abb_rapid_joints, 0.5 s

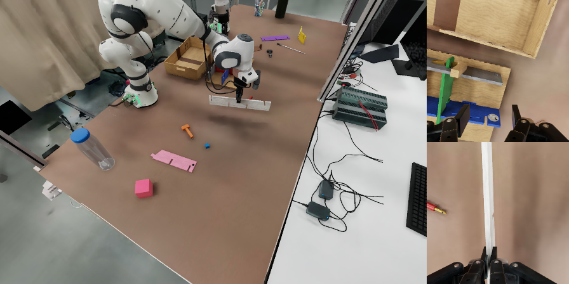R joints -34 31 51 -118 -34 134 20, 564 -363 107, 1 1 -100, 31 -95 -1, 7. L joints -44 -4 -20 -141 10 134 88, 229 140 167, 10 13 -99, -37 93 8, 60. Camera 852 -1152 858, -30 50 -81, 88 48 -2
T_ROB_R: MoveAbsJ [-33.6,31.4,51.1,-117.9,-33.8,134.5,20.5], vmax, fine, tool0;
T_ROB_R: g_MoveTo 7.2;
T_ROB_L: MoveAbsJ [-43.9,-3.5,-19.9,-141.3,9.8,133.6,88.2], vmax, fine, tool0;
T_ROB_L: g_MoveTo 60.1;

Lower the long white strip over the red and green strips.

T_ROB_R: MoveAbsJ [-44.7,15.9,63.8,-114.6,-16.8,120.7,8.5], vmax, fine, tool0;
T_ROB_R: g_MoveTo 0.1;
T_ROB_L: MoveAbsJ [-34.9,-10.3,-4.1,-131.8,-6.9,113.1,105.1], vmax, fine, tool0;
T_ROB_L: g_MoveTo 59.9;
